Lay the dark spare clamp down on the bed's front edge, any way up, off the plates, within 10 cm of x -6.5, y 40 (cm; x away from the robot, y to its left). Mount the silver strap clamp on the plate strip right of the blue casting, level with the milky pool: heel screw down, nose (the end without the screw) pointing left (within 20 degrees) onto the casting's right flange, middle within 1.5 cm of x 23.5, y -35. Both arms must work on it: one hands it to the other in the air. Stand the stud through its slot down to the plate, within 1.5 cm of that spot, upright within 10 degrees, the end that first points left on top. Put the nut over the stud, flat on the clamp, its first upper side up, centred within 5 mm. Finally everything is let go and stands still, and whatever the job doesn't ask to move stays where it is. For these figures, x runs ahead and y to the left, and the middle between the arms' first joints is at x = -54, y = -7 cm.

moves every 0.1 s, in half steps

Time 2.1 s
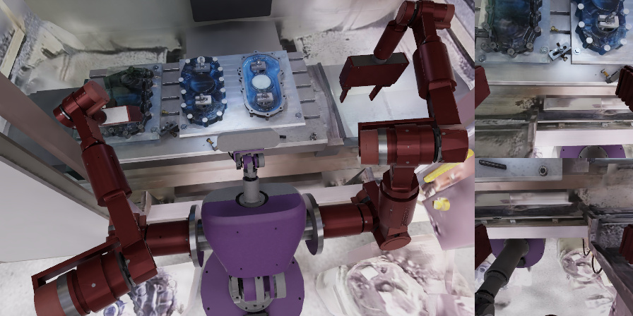C562 R589679402499600499599501510092e577602313 L398678382498582557599494512092e448612262

L500500502e500500502
L503502510500496496500e501498510
L502504514499490492500e500496518
L502508520497486490500e499492526
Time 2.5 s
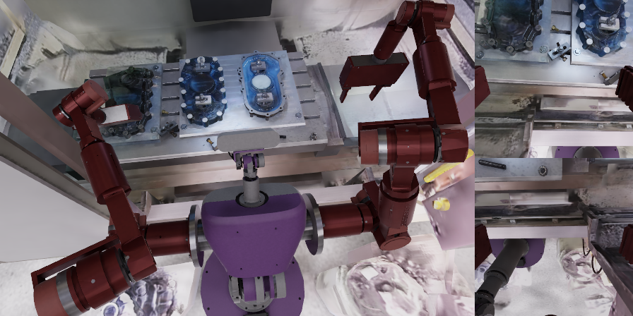C562 R589679402500600499599501510092e577602313 L398679382498583556598491516092e448612263

L503512527495482487500e498492534
L502516530496478483500e497490542
L504520535494474481500e496490548
L504524539492470481500e495490556
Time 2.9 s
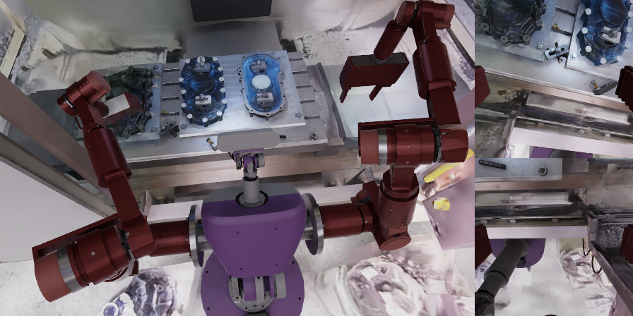C562 R589679402500600499599501510092e577602313 L398682387499585553593481532092e447610271

L503528543492468479500e495492562
L503532545493466477500e494492566
L503536547491462475500e494494572
L504542549489460475500e493498576
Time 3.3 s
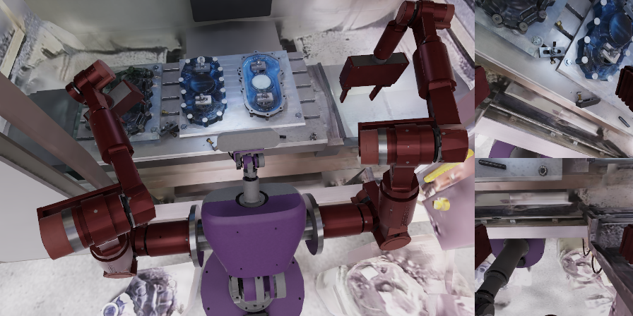C562 R589679402500600499599501510092e577602313 L397689397502588547573467560092e445608287

L506548551489460475500e493502580
L506552551489458475500e493506580
L506556551487456476500e492510582
L506560551487454476500e492514582
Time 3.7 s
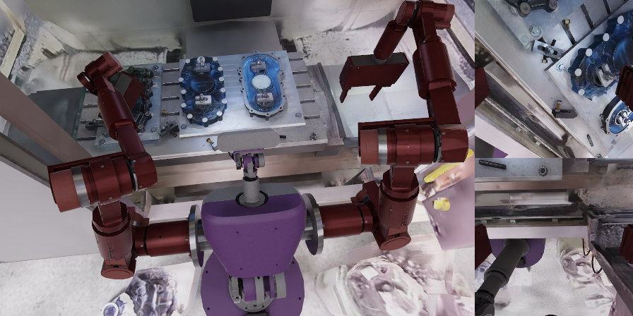C562 R589679402500600499599501510092e577602313 L398700407505592540542462583092e443609303

L508566549487454476500e492518582
L509568545486454478500e492522582
L511572544486454478500e493526580
L511574542484454480500e493530580
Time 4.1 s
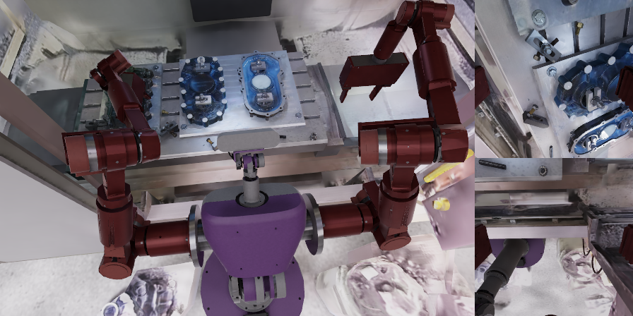C562 R589679402500600499599501510092e577602313 L399714415508594532503467594092e441614319

L511576540484454482500e493532578
L512576536486456482500e494536572
L512576532486458482500e494536568
L513574528486458484500e495538564
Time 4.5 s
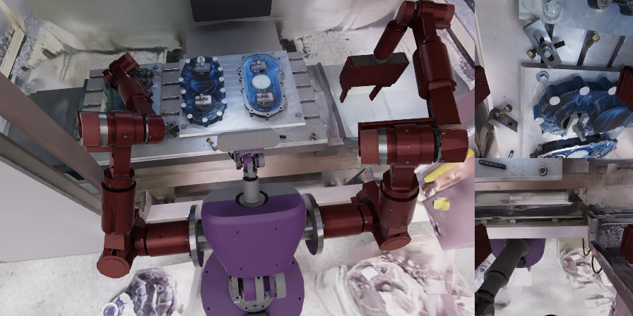C562 R589679402500600499599501510092e577602313 L400727421510596526472478593092e440620333

L515574524486462486500e495538558
L516570520487464488500e496538552
L514566518487466490500e497536546
L512558516489472493500e497534542
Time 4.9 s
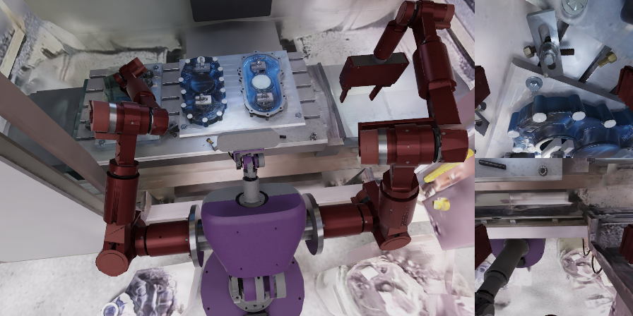C562 R589679402500600499599501510092e577602313 L402740425513597519445491583092e438627343

L513552512491476493500e498530534
L513546510493478493500e499526528
L511538509493482495500e499522524
L509528507494488497500e500518518
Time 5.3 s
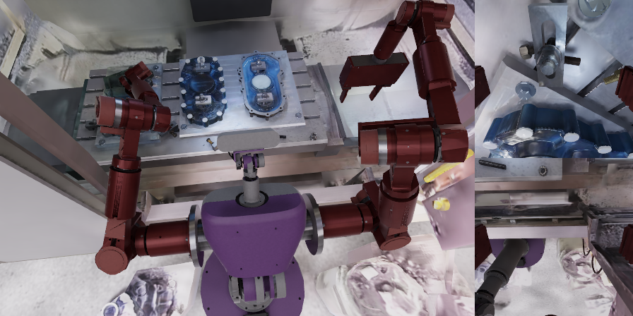C562 R589679402500600499599501510092e577602313 L403750427514598515431499573092e438632350

L509516505498494498500e501510508
L508508503e502504502
L506504503
L505502505
L507502505
L507502505
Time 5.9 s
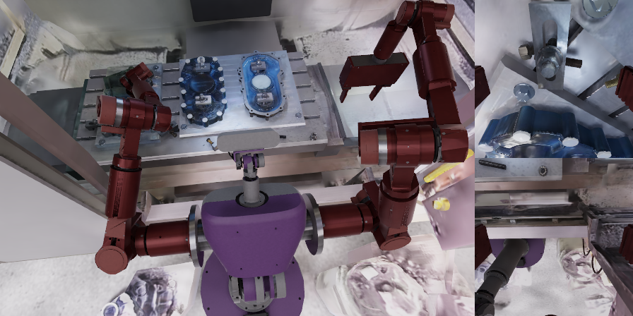C562 R589679402500600499599501510092e577602313 L403751427514598514430500572092e437633350

L504502502
hold
hold
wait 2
L502512500500500500484
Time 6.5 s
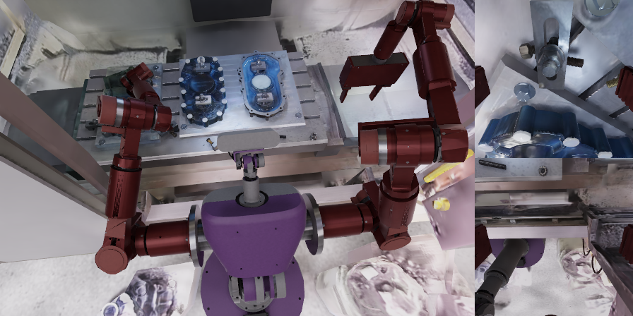C562 R589679402500600499599501510092e577602313 L404751427515598514430500571092e438633351

L502524500500500500484
L502528500500502500483e473496507
L502528500500502500487e467490506
L502526500500500500487
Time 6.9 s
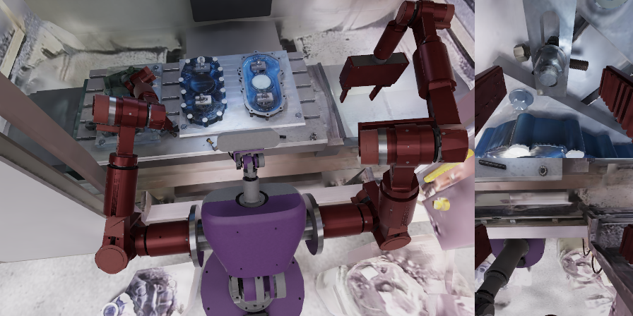C562 R589679402500600499599501510092e577602313 L405757428515598515431499572064e434633352

L500526500500500500491
L500526498500500500492e477500509
L500526500500500500494e471498509
L500522500
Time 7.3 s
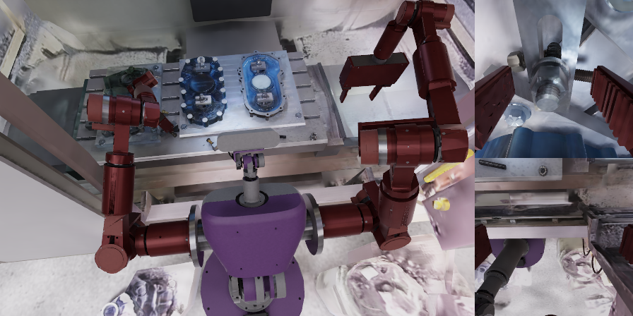C562 R589679402500600499599501510092e577602313 L405762428514598515431499572055e430634354

L500522498
L500518500
L500514500e477498505
L500506500500500500460e478494501
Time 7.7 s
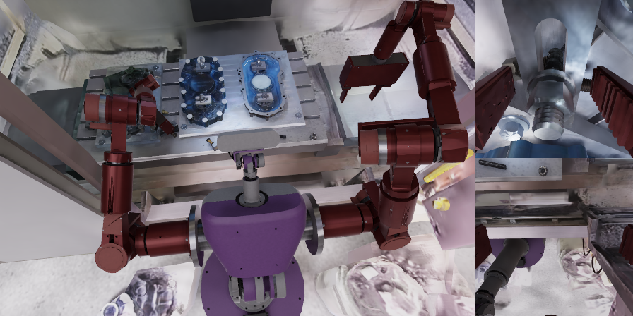C562 R589679402500600499599501510092e577602313 L405766428514598515431499573054e428634355

L498500500500500500460
L500500498498500500466
L500500500500500500467
L500500500500500500467
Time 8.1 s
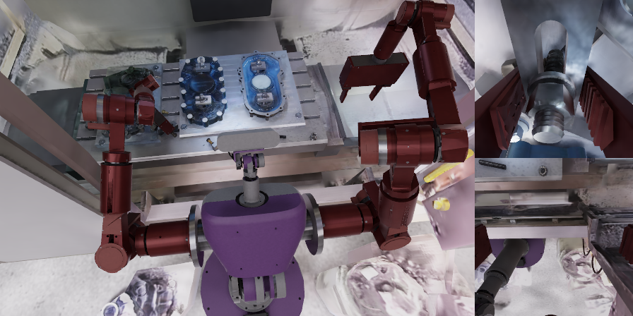C562 R589679402500600499599501510092e577602313 L405766428514598514431500572034e427634355

L500488500
L500476500
L500472500
L500470502
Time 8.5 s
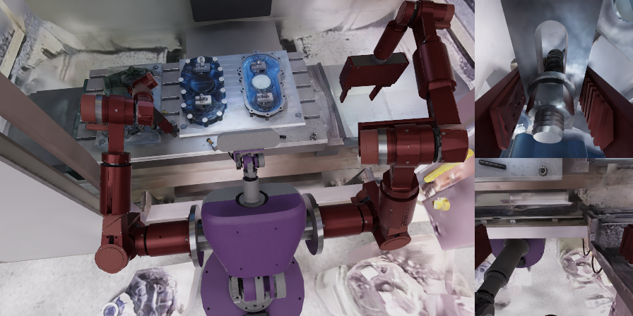C562 R589679402500600499599501510092e577602313 L405762427515598513431500572034e427632353

L500472502e484480486
L500472502e480478486
L500470502
L500470502
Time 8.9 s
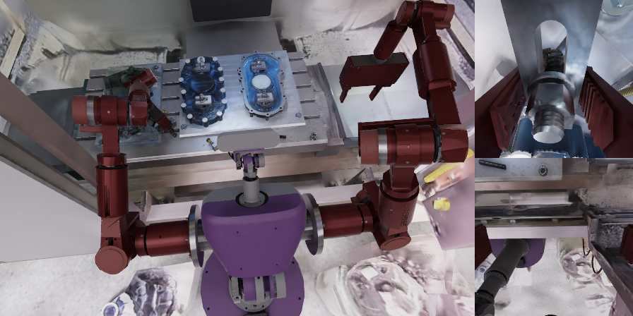C562 R589679402500600499599501510092e577602313 L405757427514598513431500572034e425629351

L500470500
L498470502
L500470502
L500472502
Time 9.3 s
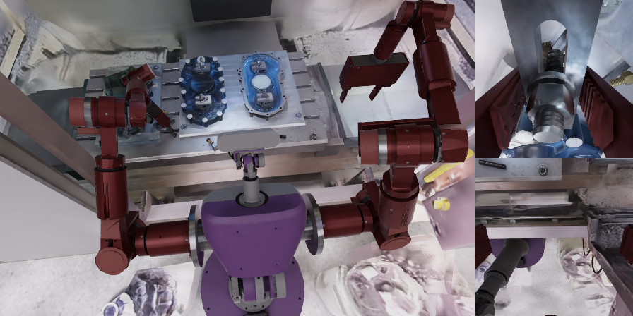C562 R589679402500600499599501510092e577602313 L405751427515598513431500572034e426627348

L500482502
L500494502
hold
hold
L496502496500502500490e498500500
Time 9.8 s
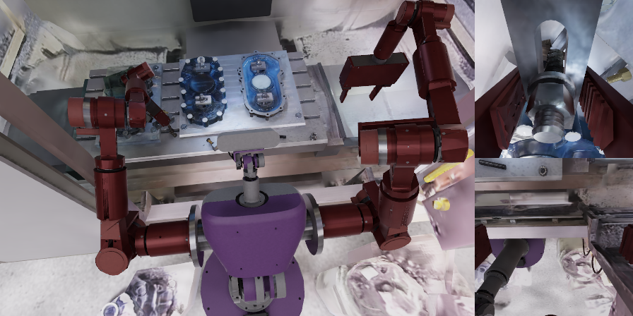C562 R589679402500600499599501510092e577602313 L405749427515598514431500572034e426626348

L488510480496506498490e500504504
L480520463494512497490e505510511
L472526450492516497490e507516513
L466526444493518493490e508520517
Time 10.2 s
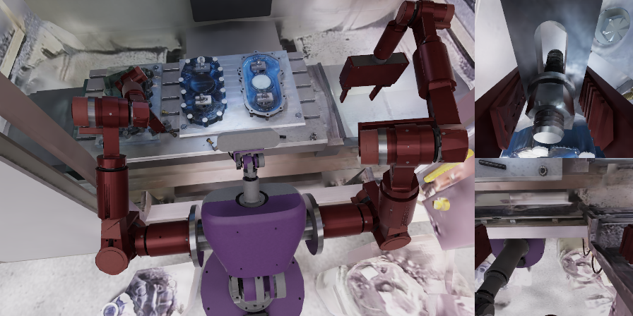C562 R589679402500600499599501510092e577602313 L400753419518598508438505579034e427628350

L465524441493520491490e508524519
L467520442495520491490e510524519
L468514448499522490490e510524519
L471506458505520491490e508524517
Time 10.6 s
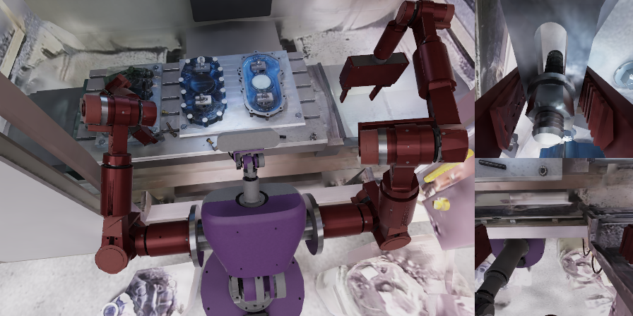C562 R589679402500600499599501510092e577602313 L393757407526596503453510588034e428633354

L476502467507518491490e508520515
L481498476507516493490e507518513
L484498484507510495490e505514511
L491498491504506496490e503508506
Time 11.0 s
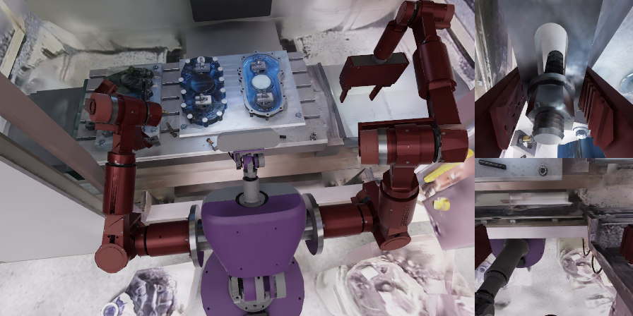C562 R589679402500600499599501510092e577602313 L389756403531595505462508592034e429637356

L496498496e502502502
hold
hold
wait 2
L500510500
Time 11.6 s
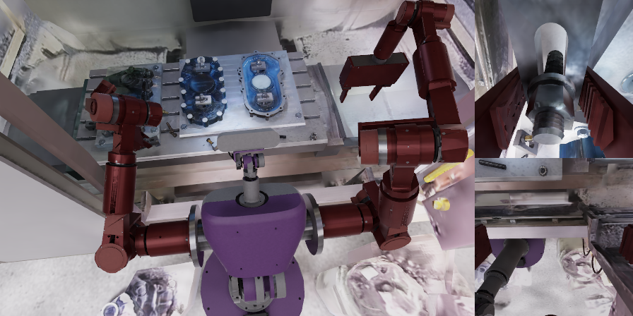C562 R589679402500600499599501510092e577602313 L389756402531595505463507593034e429637356

L500520500
L500524500
L500524500e476490499
L500524500e470486498
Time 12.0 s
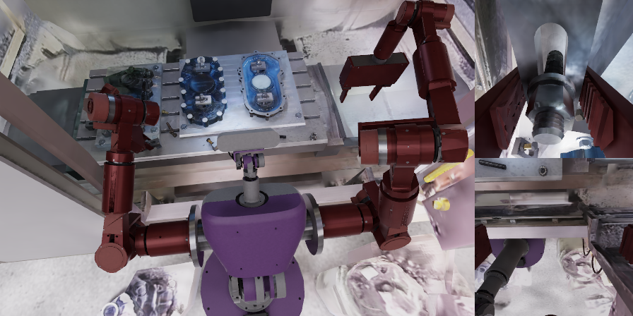C562 R589679402500600499599501510092e577602313 L389761402531595505464507593034e428638357

L500522500
L500520500
L500518500
L500514500e480492498
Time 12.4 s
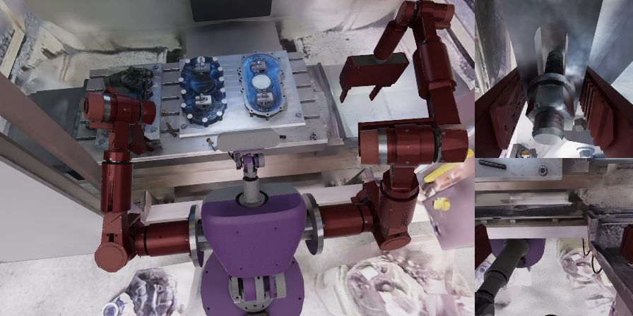C562 R589679402500600499599501510092e577602313 L389765402531595505464507593034e425638358

L500510500e478488495
L500504500500500500517
L500502500500500500517
L500500500500500500512
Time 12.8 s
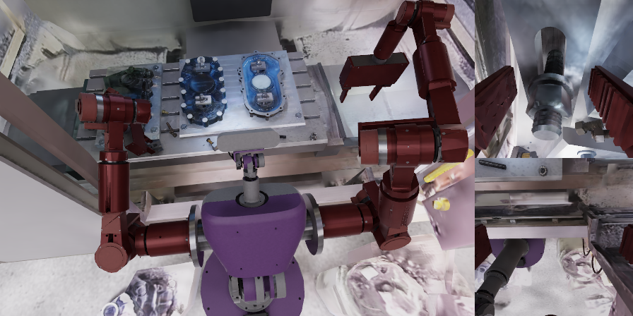C562 R589679402500600499599501510092e577602313 L389766402531595505464507593051e422637358

hold
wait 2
L500488500
L500478500
L500474500
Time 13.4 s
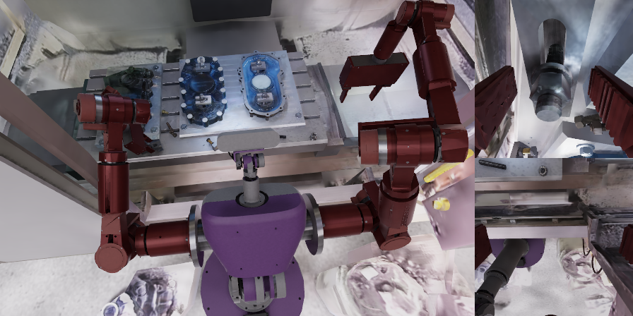C562 R589679402500600499599501510092e577602313 L389763402532595505464507593051e422635356

L500474500
L500474502e488476480
L500474502e486474480
L500472500
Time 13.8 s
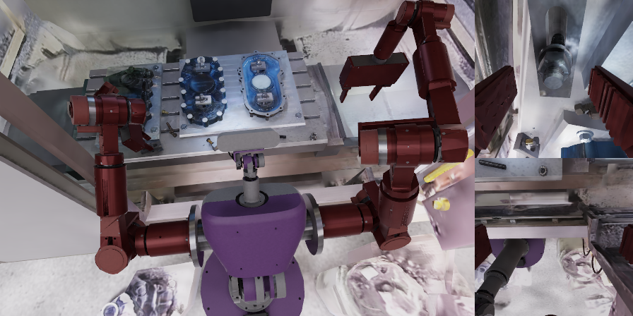C562 R589679402500600499599501510092e577602313 L389758402532595505465507593051e422631353

L500472500
L500474500
L500474500
L500484502e491486487
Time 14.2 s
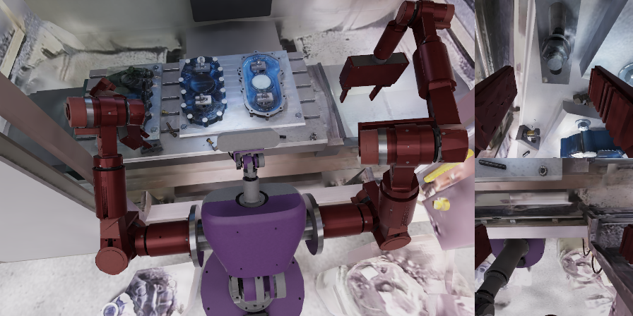C562 R589679402500600499599501510092e577602313 L389753402532595505464507593051e422629351

L500494502e491490493
hold
hold
hold
L503500506502498500500e502500498
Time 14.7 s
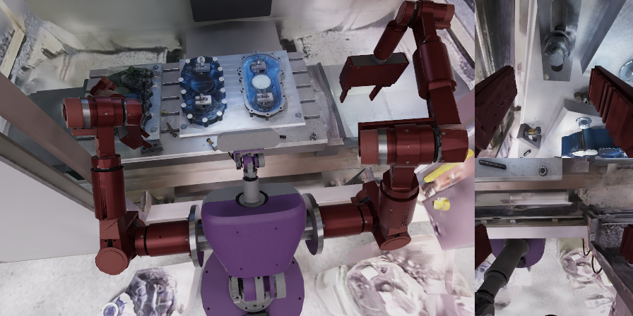C562 R589679402500600499599501510092e577602313 L390752403532595505464507593051e421628350

L515500524506490499500e505496495
L533496546512482497500e509492489
L548490568519474494500e514486484
L560482586523464491500e516484480
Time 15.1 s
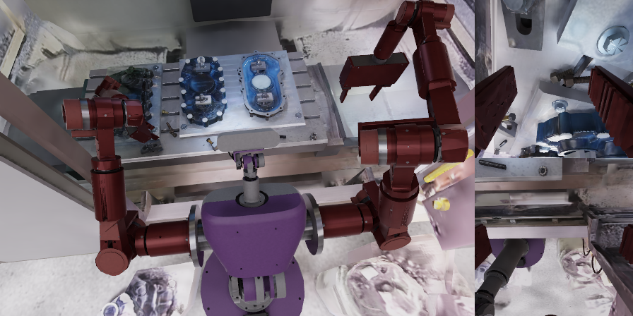C562 R589679402500600499599501510092e577602313 L397751415533592521449498586051e423626347

L569472597526454487500e519480474
L576462604526448481500e524478471
L578450604527442475500e524478467
L577442596526436471500e527476461
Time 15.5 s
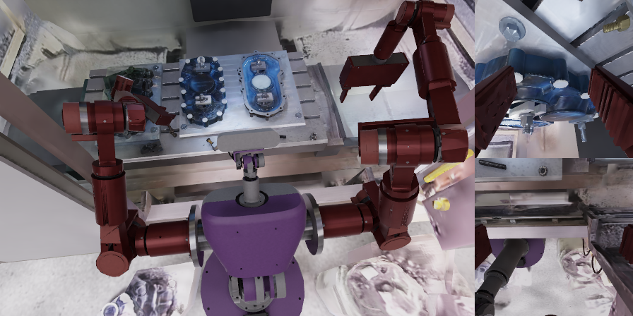C562 R589679402500600499599501510092e577602313 L413742437531580551418495557051e428621341

L573438583522430466500e529474457
L565436566517426460500e529476455
L555440547513426455500e530478453
L547450526511426455500e530480451
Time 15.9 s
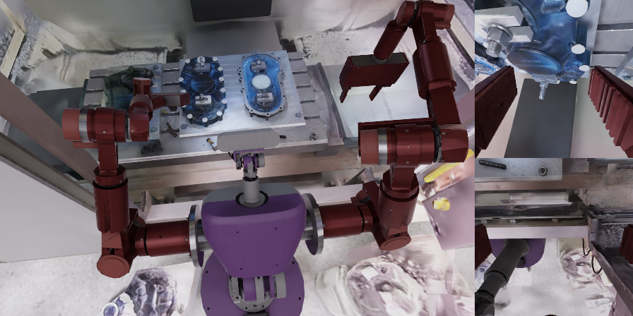C562 R589679402500600499599501510092e577602313 L426729450517565574402520505051e434616331

L540462503505424454500e530480449
L535476480502426452500e530482449
L531490461499430454500e528486453
L529506445495432455500e525488455
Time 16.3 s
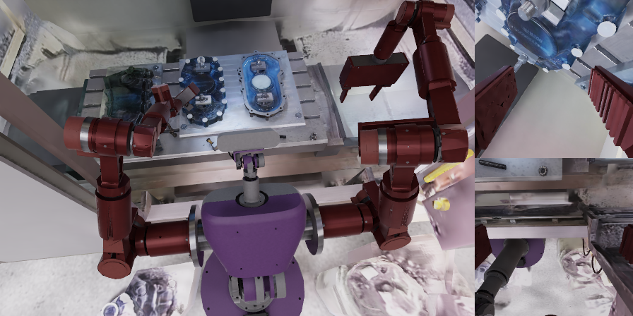C562 R589679402500600499599501510092e577602313 L432725445497562578427552456051e440613321

L528514435493438461500e523490456
L525522428492444467500e521492460
L521526424492448469500e522494464
L521524428491458477500e518496468
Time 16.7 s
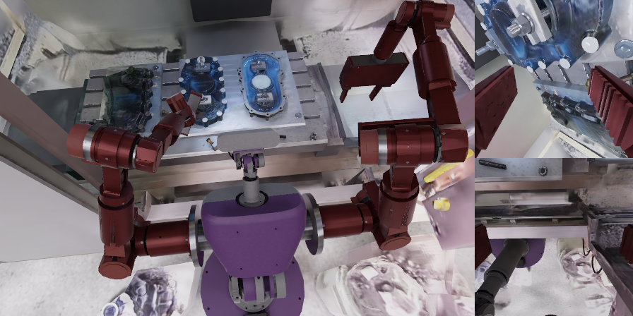C562 R589679402500600499599501510092e577602313 L437729431484568571462562432051e444611314

L517520440492466481500e511496475
L514516453496476485500e508498483
L507510473497486494500e505498491
L503504490e502500496
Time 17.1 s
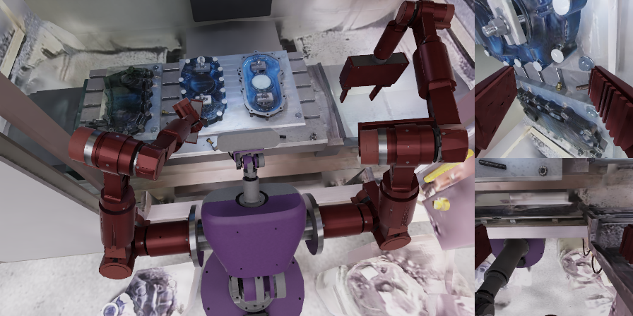C562 R589679402500600499599501510092e577602313 L439733421478574564482561423051e446611310

hold
hold
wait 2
L500504500498498498500e495500505
L504510504497488492500e492502517
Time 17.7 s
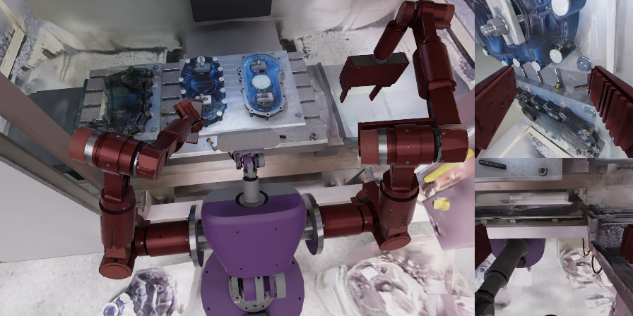C562 R589679402500600499599501510092e577602313 L440733421478574564483561423051e446611310

L507522507492474483500e490508535
L517536506487466476500e486512551
L528548501481458470500e485518563
L543558495476454465500e482524570
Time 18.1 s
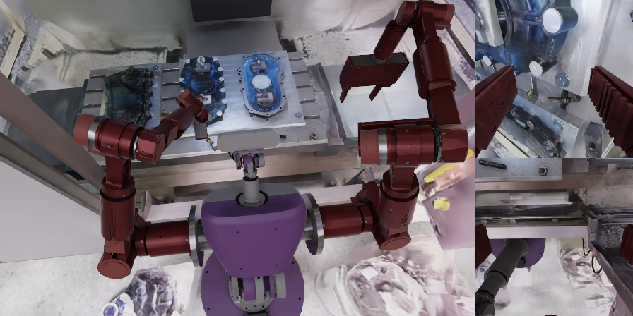C562 R589679402500600499599501510092e577602313 L444742422477585548518552417051e443614322

L560562489470452460500e481528574
L575558483466454460500e479532574
L585550480466458460500e480534570
L587538480468464462500e483534560
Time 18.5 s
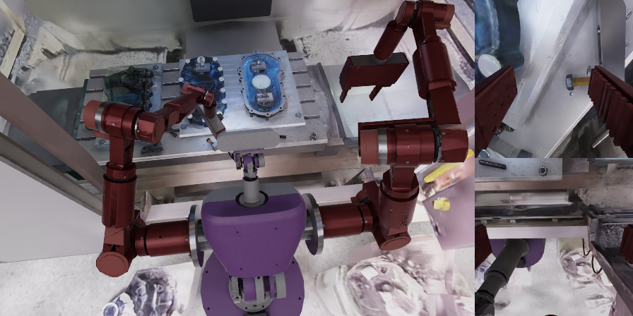C562 R589679402500600499599501510092e577602313 L460752418493598521557521420051e439620336

L580526483472472466500e486532551
L564516489479480473500e489526539
L539508494488488484500e493516523
L516504498495496495500e497508510
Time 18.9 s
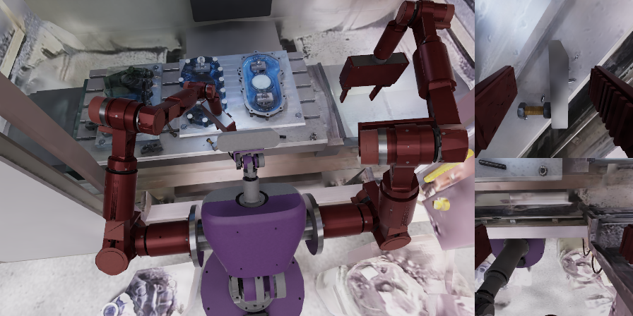C562 R589679402500600499599501510092e577602313 L471755417507599508568501427051e437624343

hold
hold
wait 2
L500512498
L502524498500498500500
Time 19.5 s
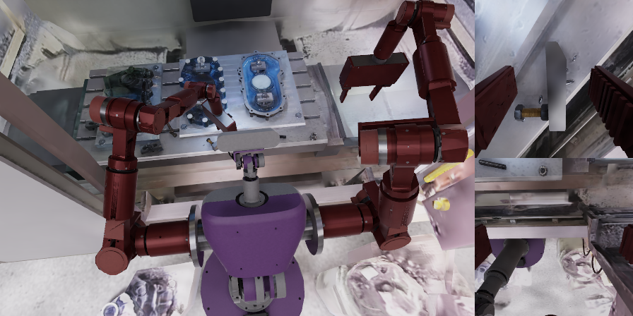C562 R589679402500600499599501510092e577602313 L472756416507599508568501427051e437625344

L502518498
L502518496500498500493e486508514
L504524498500498500493e486510518
L502518498
